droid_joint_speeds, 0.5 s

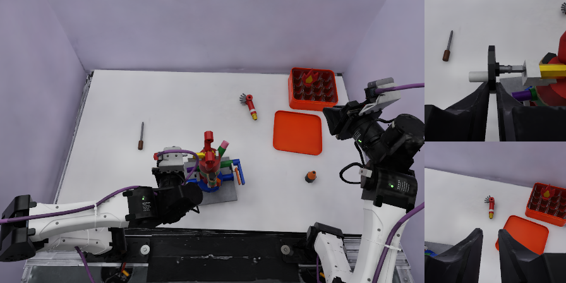R joints -17 46 68 -31 -35 0, 261 -282 402, 95 30 -12, 30 -95 -8, 17. L joints -75 61 43 -26 -73 -44, 207 122 215, 98 4 -21, 5 -100 1, 7. Camera -166 15 965, 51 0 -86, 0 -100 0

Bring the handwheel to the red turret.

[0.00, 0.00, 0.00, 0.00, 0.00, 0.00, 0.80, -0.02, 0.07, 0.05, -0.01, 0.01, -0.04, 1.00]
